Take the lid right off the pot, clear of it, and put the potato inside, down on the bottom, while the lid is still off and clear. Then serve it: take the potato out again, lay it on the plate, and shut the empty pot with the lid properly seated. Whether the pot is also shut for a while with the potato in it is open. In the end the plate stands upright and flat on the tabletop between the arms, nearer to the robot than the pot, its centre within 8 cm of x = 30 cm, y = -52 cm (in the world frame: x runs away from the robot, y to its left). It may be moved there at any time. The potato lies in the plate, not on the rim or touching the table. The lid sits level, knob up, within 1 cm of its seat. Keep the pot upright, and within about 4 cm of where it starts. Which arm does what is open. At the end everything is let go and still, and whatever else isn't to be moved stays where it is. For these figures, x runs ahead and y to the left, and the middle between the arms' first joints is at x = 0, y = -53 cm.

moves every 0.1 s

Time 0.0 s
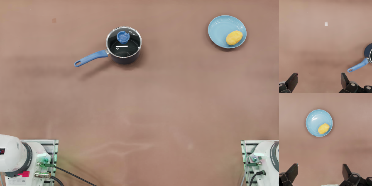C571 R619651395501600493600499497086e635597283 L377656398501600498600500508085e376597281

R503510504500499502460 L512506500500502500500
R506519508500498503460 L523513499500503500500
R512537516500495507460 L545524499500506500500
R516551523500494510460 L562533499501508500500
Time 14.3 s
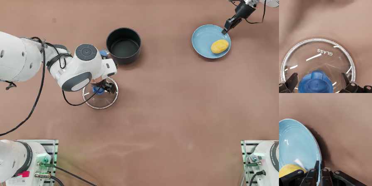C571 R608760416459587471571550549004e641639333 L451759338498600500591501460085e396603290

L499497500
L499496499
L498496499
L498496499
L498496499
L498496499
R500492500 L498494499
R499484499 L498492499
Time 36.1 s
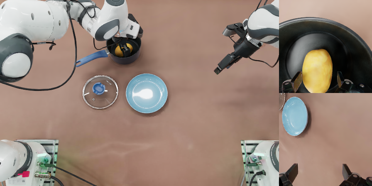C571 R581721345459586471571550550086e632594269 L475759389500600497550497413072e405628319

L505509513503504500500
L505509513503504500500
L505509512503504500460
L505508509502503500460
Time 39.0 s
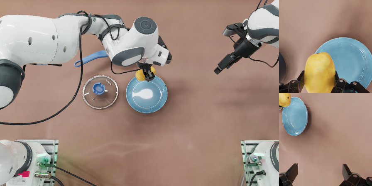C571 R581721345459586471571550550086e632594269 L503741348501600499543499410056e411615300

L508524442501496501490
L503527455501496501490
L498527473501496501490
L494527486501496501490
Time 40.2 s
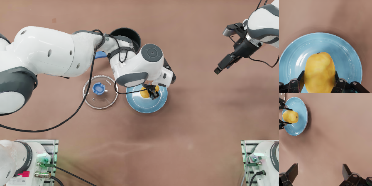C571 R581721345459586471571550550086e632594269 L507753334501600499546499411056e416618300

L493495496
L494495496
L495496497
L497497498
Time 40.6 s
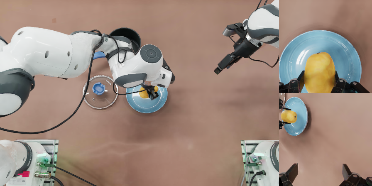C571 R581721345459586471571550550086e632594269 L506752333500600500547500412056e416616299

L498499499
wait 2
L501502500
L501502501
L501502501
L501502501
L501502501
L501502501
L501502501
L501502501
L501501501
L502501501
L502508501
L503515501
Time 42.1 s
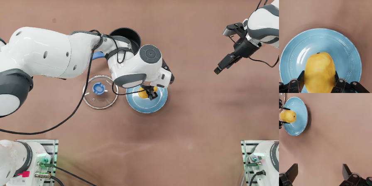C571 R581721345459586471571550550086e632594269 L505752333499600500547500412056e415616298

L504522501
L505525502
L507523504
L508519505
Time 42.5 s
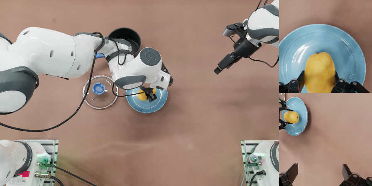C571 R581721345459586471571550550086e632594269 L504758332498600498547499412056e417619301

L508513505502500498524
L508508505502500498524
L508505504502500498524
L508506504502500498519
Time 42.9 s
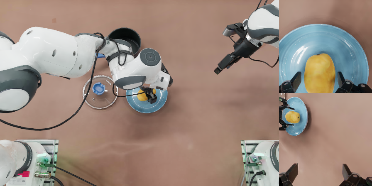C571 R581721345459586471571550550086e632594269 L504759333499600498547499412077e417620301

L507492504502500498512
L507479503502501498506
L495458503502501499505
L482440501
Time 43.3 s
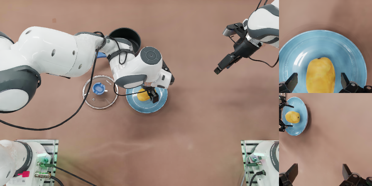C571 R581721345459586471571550550086e632594269 L506758334500600499547499412085e417620301

L452442500
L426452500
L404474498
L394492497
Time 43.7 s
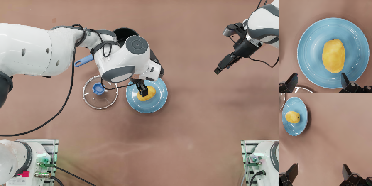C571 R581721345459586471571550550086e632594269 L490744337499600500547500412085e406609294

L397504495
L403509494
L416508494
L427505495
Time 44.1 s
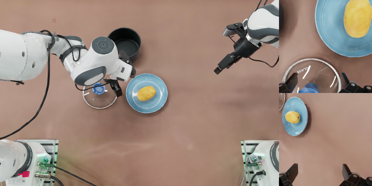C571 R581721345459586471571550550086e632594269 L464749338499600499547499412085e397602288

L443500497
L455497497
L471494497
L482493496
